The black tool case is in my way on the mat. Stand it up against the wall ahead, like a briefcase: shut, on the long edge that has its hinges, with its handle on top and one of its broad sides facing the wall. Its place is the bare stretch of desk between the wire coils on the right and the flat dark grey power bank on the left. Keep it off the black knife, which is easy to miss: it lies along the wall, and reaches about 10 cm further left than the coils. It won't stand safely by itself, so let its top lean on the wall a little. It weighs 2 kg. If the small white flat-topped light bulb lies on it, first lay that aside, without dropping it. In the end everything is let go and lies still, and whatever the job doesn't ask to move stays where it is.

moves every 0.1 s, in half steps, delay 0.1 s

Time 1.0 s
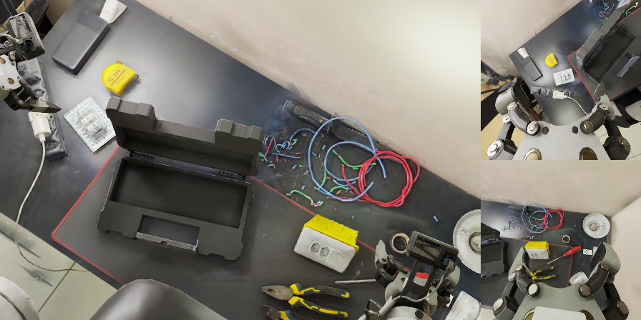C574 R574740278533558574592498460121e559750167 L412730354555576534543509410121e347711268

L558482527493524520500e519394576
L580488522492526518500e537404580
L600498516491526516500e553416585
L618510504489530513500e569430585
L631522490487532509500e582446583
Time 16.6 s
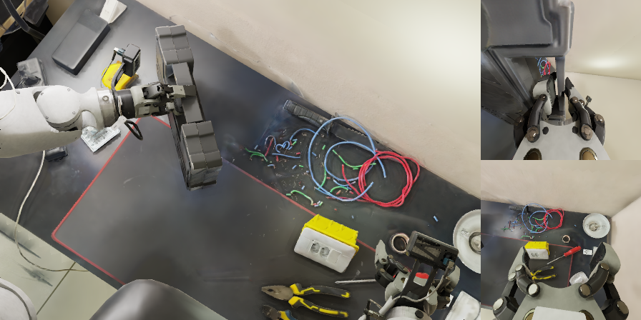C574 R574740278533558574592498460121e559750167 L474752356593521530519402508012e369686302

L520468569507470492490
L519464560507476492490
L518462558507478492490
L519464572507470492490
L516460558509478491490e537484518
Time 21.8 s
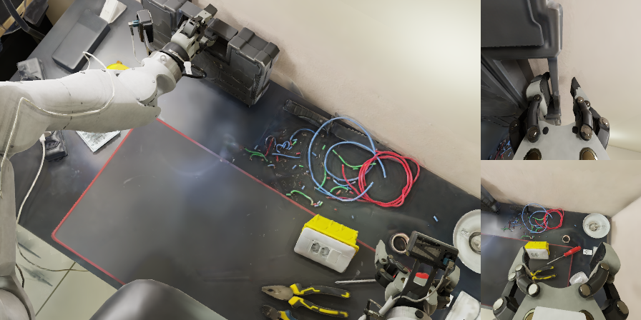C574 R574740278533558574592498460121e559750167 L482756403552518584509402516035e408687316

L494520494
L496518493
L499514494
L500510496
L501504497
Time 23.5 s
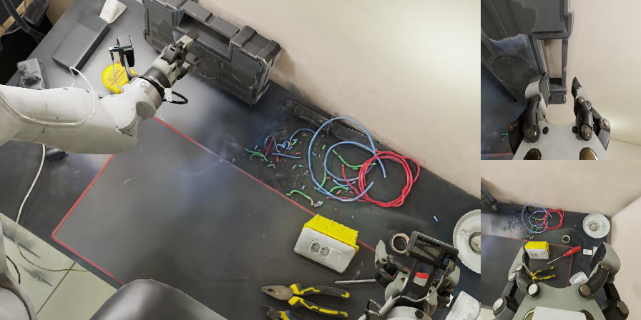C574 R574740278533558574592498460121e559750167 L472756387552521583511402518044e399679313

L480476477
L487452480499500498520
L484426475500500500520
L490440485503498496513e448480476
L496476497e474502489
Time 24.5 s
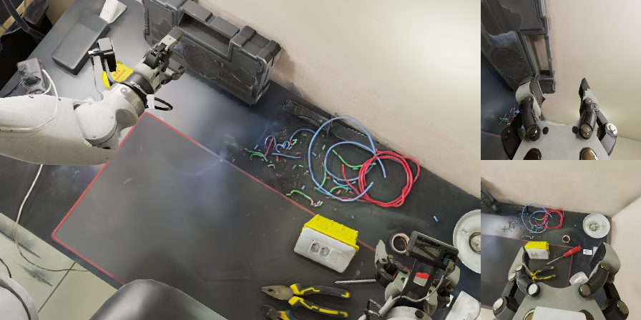C574 R574740278533558574592498460121e559750167 L467744380551520584510402518069e384673308

hold
hold
hold
hold
hold
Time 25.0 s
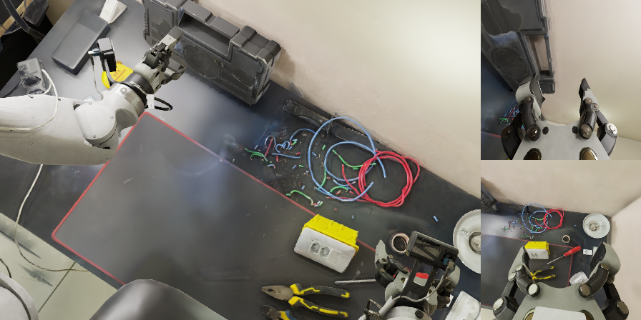C574 R574740278533558574592498460121e559750167 L467744380551520584510402518069e384673308

hold
hold
hold
hold
hold
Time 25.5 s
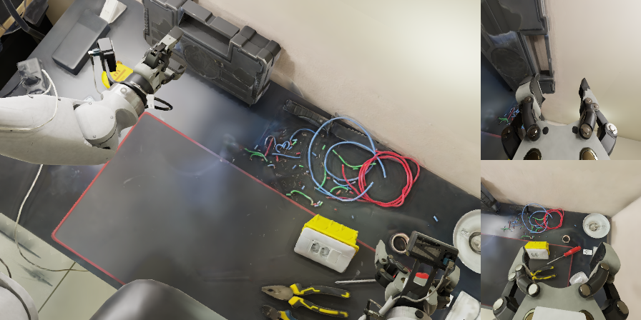C574 R574740278533558574592498460121e559750167 L467744380551520584510402518069e384673308

done
